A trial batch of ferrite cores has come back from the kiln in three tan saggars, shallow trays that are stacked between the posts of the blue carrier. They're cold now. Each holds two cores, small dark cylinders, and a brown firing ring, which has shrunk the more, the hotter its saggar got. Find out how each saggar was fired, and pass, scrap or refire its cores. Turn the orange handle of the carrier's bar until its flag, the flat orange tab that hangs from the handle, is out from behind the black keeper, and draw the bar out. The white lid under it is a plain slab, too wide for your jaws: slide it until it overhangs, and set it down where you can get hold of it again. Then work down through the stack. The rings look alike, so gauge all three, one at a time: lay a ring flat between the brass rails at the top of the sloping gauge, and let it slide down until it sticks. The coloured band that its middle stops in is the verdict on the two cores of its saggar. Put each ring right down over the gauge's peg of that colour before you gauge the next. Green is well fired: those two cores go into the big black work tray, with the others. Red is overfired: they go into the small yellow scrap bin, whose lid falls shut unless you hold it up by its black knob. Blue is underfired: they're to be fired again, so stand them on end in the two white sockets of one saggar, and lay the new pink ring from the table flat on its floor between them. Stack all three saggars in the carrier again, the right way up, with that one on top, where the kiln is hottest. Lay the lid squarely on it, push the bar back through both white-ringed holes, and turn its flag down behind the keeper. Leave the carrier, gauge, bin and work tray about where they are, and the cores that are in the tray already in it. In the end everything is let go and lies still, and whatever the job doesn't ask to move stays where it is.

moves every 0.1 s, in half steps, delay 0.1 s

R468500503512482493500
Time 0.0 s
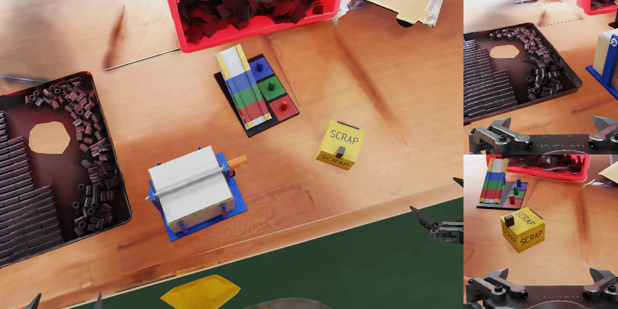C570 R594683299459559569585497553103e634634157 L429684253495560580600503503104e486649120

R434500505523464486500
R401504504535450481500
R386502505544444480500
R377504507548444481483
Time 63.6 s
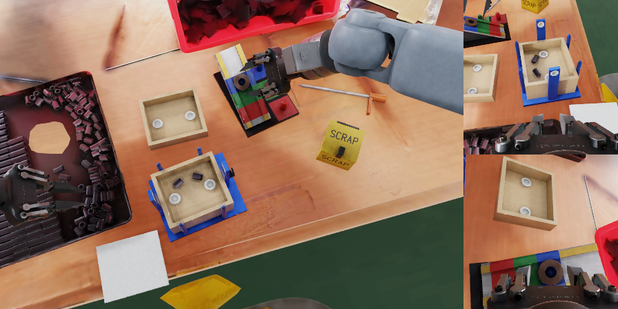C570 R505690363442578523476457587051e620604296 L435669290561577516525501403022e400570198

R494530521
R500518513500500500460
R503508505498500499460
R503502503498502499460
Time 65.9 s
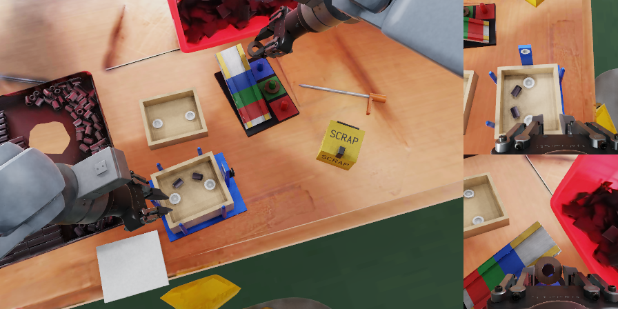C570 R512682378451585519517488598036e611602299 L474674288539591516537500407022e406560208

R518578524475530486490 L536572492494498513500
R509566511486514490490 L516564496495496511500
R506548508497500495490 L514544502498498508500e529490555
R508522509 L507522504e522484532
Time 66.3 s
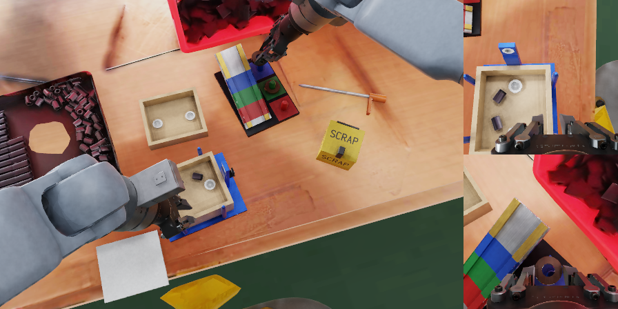C570 R515696382460591513531500595036e599606302 L482687287532594514539500408022e410561221

R501506502 L498508501
R496496501 L497500503
R496496501
R498496501
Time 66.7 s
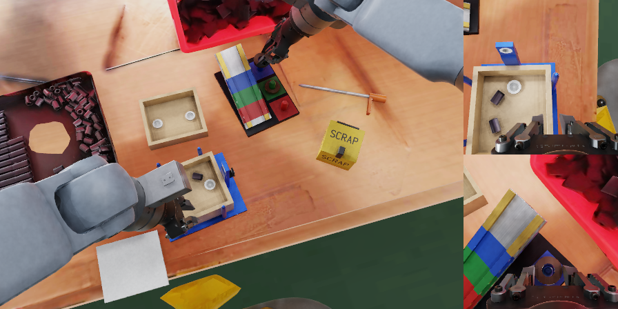C570 R516698382460591513530499595036e598607302 L482688287530594514539501408022e412559225

R498494501
R498496501
R498496501
R498496501
R498496501
R498496501
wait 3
R502510501
R502518499
R502530499
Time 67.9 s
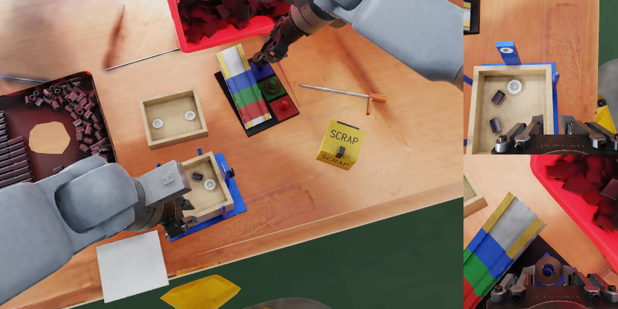C570 R516698382460591514530499595036e598608302 L482688287530594514539501408022e412559225

R502534499
R502536499
R502538499
R502526499500500500514e491500502
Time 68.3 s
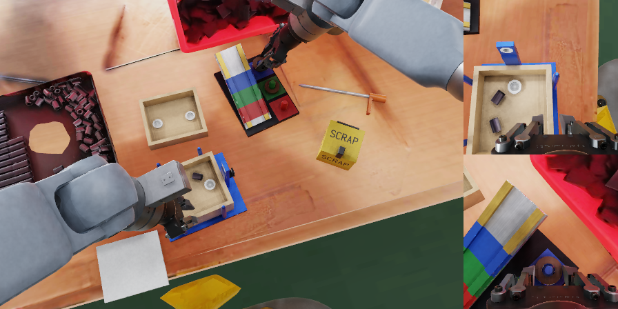C570 R515705382460591513530499595036e596610302 L482688287530594514539501408022e412559225

R502512499500500500508e495492503
R504500501500500500506
hold
hold
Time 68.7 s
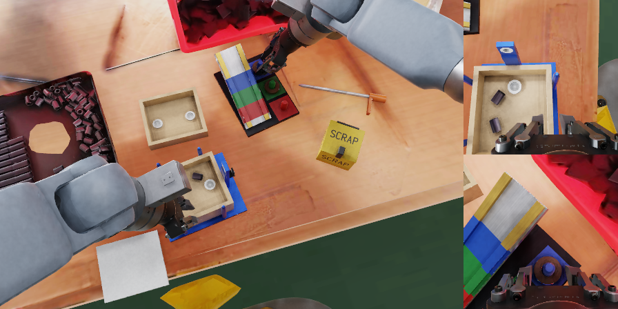C570 R516706382460591513530499595043e596610302 L482688287530594514539501408022e412560225

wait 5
L505516504
L511532505
L514536502
L513530504e517502532
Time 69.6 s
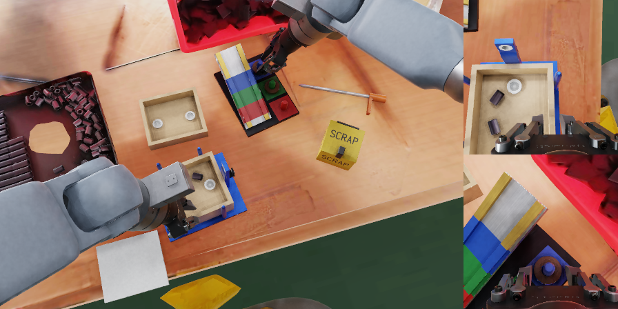C570 R516706382460590513530499595043e596610302 L483693288530594514540501408022e414561229

L511524505e520496529
L506522502
L502514499500498500477
L502506499501498498477
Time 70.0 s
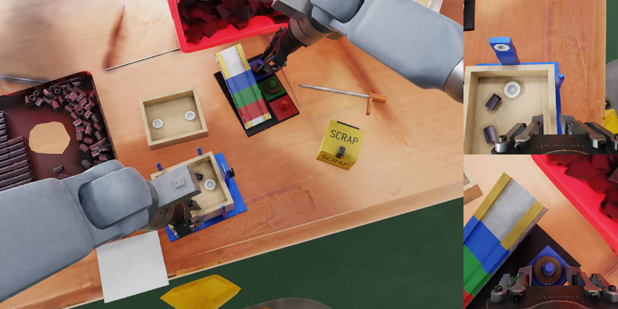C570 R516706382460590513530499595043e596610302 L485697289530594514540501408014e416562233

L502500499501500498486
L502500501500500500493e505496504
L502500501500500500493e505496504
L500502500500500500493
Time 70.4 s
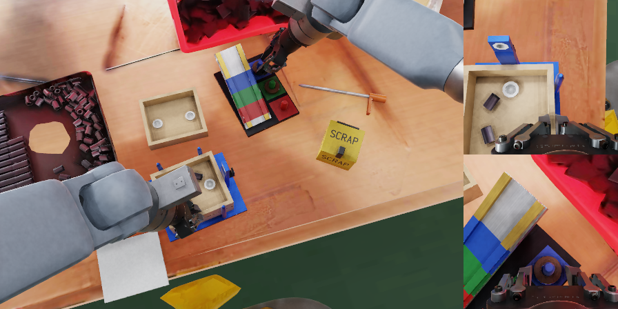C570 R516706382460590513530499595043e596609302 L485697289530594514540501409008e416561233

L500502500
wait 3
R514472489499496504500 L500472500
R527446479498492506500 L500444500
R544424453498484514500 L501424502
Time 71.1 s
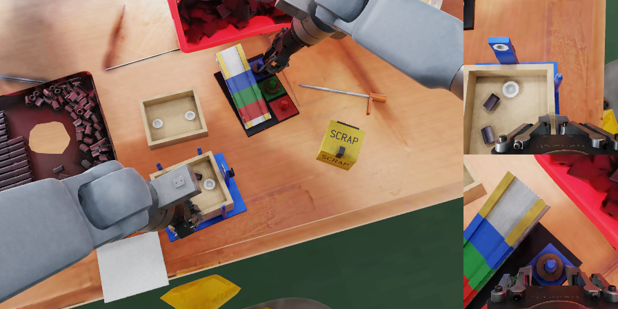C570 R520701381458590512528501596043e603607300 L485693289530594514541501409008e417558231

R545420420498474520500 L501422502
R553430401497472522500 L503420503e515442465
R547434393499472523500 L503420503e521438465
R544440388499474523500 L517418505502504501493
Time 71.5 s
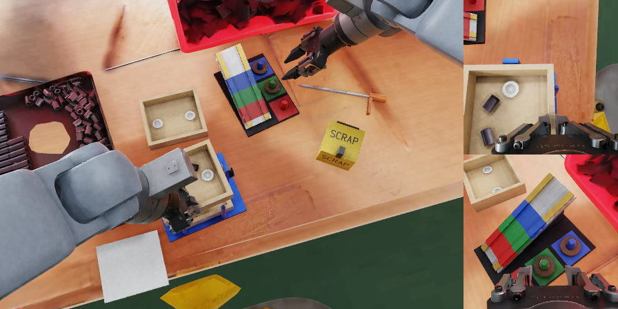C570 R531688364443582502511505599043e626601292 L485677289530594514541501409008e418549225

R547442387499476523500 L531414507
R545444384501474525500 L575440521502506499493
R545446384501474525500 L610470531502508499493e578458565
R543452384501478523500e579508417 L631496529500510500493e602466591
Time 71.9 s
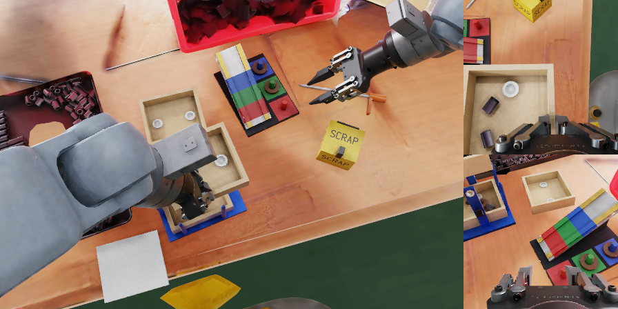C570 R541678345432573494495504600043e644599280 L495666291531594514539501408008e425542225

R540456387501480523500e572510415 L631502537501508502493
R527466397502480521500 L623512535500506500493
R518476412501484517500 L614518532501506498493
R501488434500488513500 L577560523501506498493e559538574
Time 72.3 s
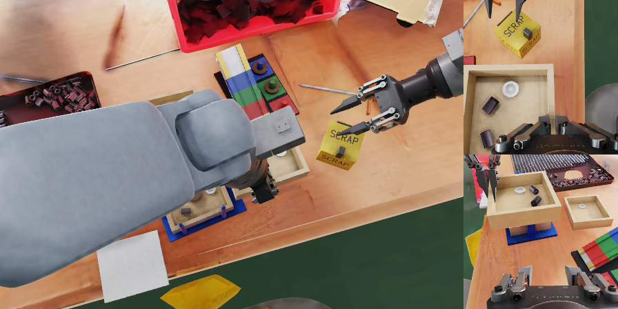C570 R549669323422561484481501598043e657599265 L523669298531594512534501406008e444542245

R492500452501492511500 L550598515501506498493e540564577
R490502472500494506500 L516626503499506502493
R498504487 L508630500
R497500495 L502614499498504499493e488602548
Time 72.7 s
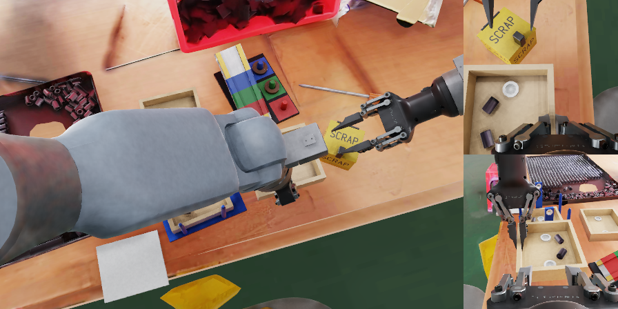C570 R548669317420557482477499597043e659599262 L529688300531594512530502405008e451552257

R497500497 L501596498e477600535
L505562504499502498493
L508540502
L503518503502500499516e488528505
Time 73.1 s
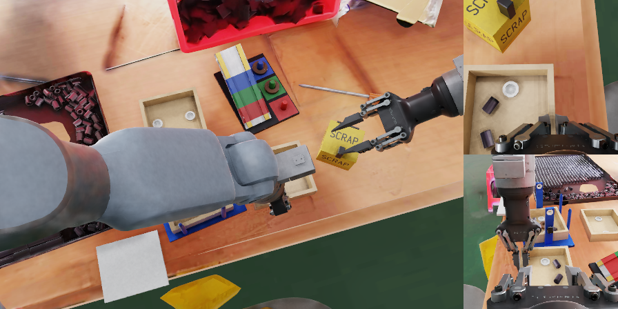C570 R548669317420557482477499597043e659599262 L529706300531594510528500404008e449568264

L500506500500500500516e485518500
L504498499500500500513
L506498500
L502498499
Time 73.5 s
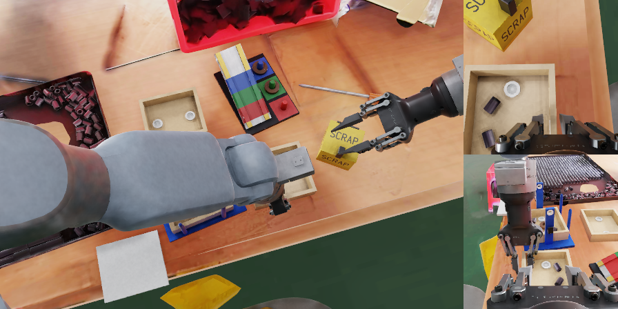C570 R548669317420557481477499597043e659599262 L529708301531594511528501404022e448571265

L503498497
L503498497
L503498497
L503498497
L503498497
hold
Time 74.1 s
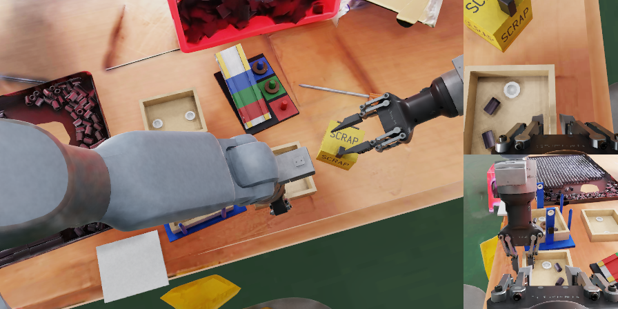C570 R548669317420557481477499597043e659599262 L529707300531594511528501404022e448571265

hold
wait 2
L490476497
L481452494
R467494492502500494500 L459422496502500494500
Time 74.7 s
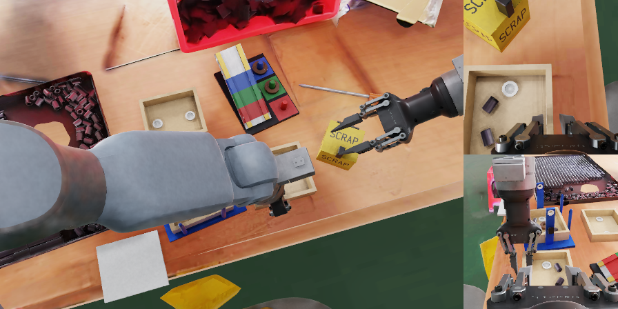C570 R548669317420557481477499597043e658599263 L527703300531595510528501404022e444567261

R432488482503498489500 L442408491501502490500e425440429
R388480468507494485500 L415410491503500489500
R370486467508494481500 L403418488503500489500
R362488460508492481500 L390430484503500489500
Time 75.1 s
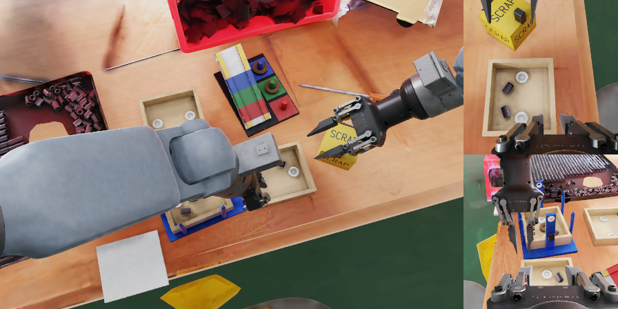C570 R533669314426565482477500597043e654600269 L515687298538592511527500404022e432558248

R363490463508494481500e419530582 L384436488503502489500
R366498466508494480500e401532585 L376452488503500489500
R363506463508494481500 L373462491503498489500
R370526467508494481500 L367478491503498489500
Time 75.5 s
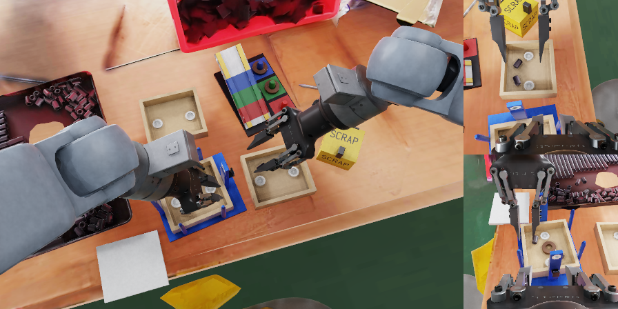C570 R502669305439578483472499596043e632603288 L489674294547587512525500403022e415555224

R376540473508496481500 L364488495505498489500e440540407
R403578481506496479500 L362490494503498490500e447548413
R431604494507496475500e367458546 L364486495503498489500
R454608499504500478500e391484528 L366478500505498489500
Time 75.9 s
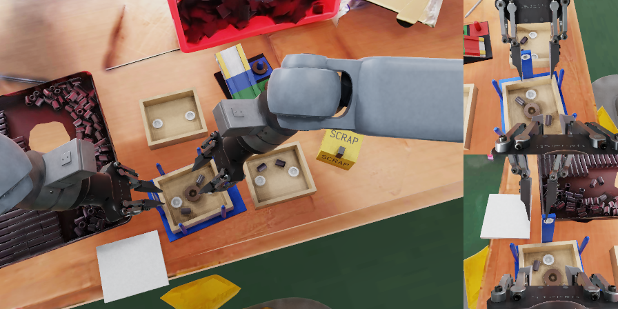C570 R480683299452586484469500595043e607601300 L463671291555583513524500403022e405561207

R464590502507498483500 L366476495503498490500
R475564505505500489500 L384478498504498493500
R482550503502500492500 L397484502504496493500e487528473
R494526507e470476503 L430502502502498494500
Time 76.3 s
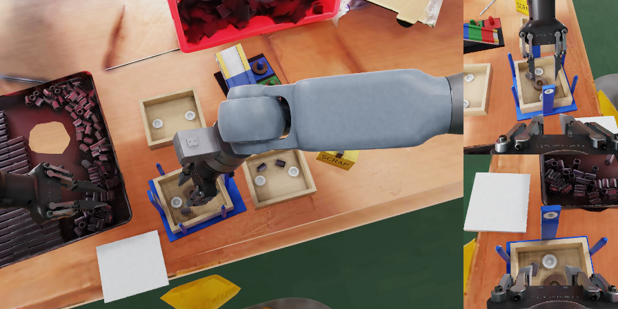C570 R474696298459590486467500594043e592599304 L441667289560578515524500403022e402566199

R500510506e478460504 L452518506503498497500
R502500513 L480514502
R501500511 L491506502
R502502507
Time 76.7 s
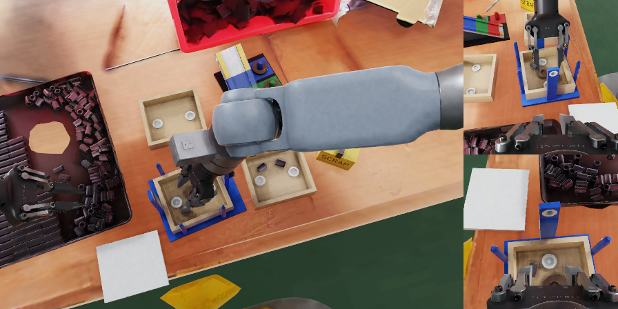C570 R474698298460591486467500594043e588596304 L435669290561577516524500403022e401569199

R500500506
R500500506
R500500506
R500500506
R500500506
R501500504
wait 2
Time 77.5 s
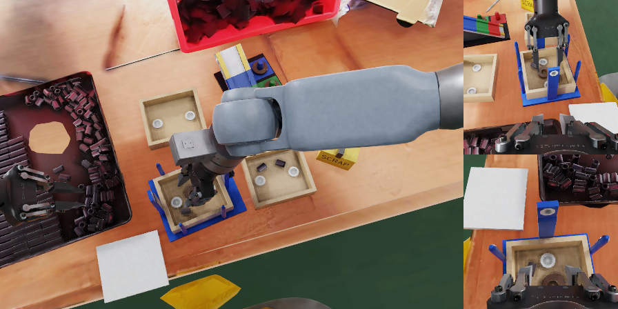C570 R474698298460591486467500595043e587594304 L435669290561577516524501403022e401569199

hold
R512496510504484493500
R524494518508468488500
R524490530510462486500
R528494531508464486500e452438494
R520500525507472490500e458458494
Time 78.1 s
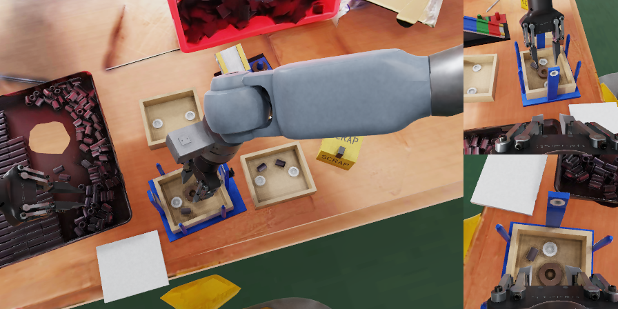C570 R479697301472594482444500583043e581587304 L435669290561577516524501403022e401569199

R513506521507480492500
R507508506502490494500
hold
hold
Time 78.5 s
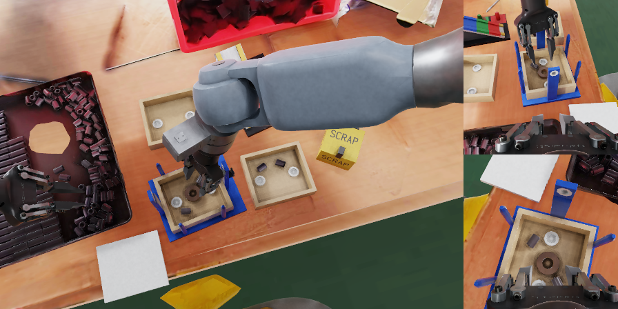C570 R480697303477596482437500578043e576583303 L435669290561577516524501403022e401569199

hold
hold
R497520497
R490542493
R491548489
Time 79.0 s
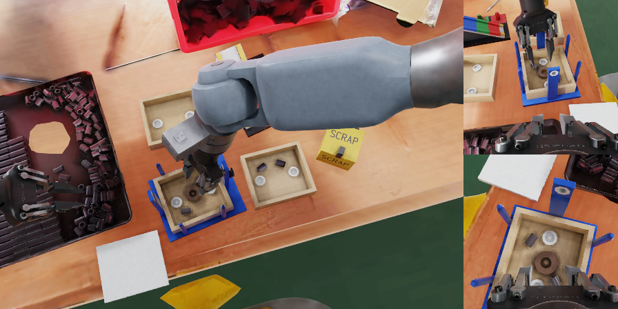C570 R479701303477596482437500578043e575584303 L435669290561577516524501403022e401569199

R492538491
R496518499500502500460e501524502
R499508498500500500460e506518502
R499500498499500502467
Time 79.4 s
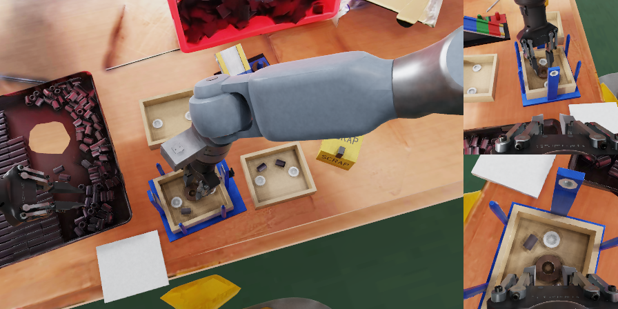C570 R479705303478596482437500578034e573589303 L435669290561577516524501403022e401569199

R499500498499500502467
R499502498498500499467
R497502495
R499500496
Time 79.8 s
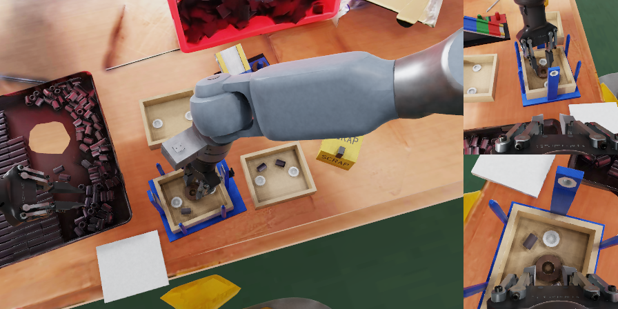C570 R479705303478596482437500578034e574589303 L435669290561577516524501403022e401569199

R499500496
hold
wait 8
R502470501501502502490
R501440502503504503490
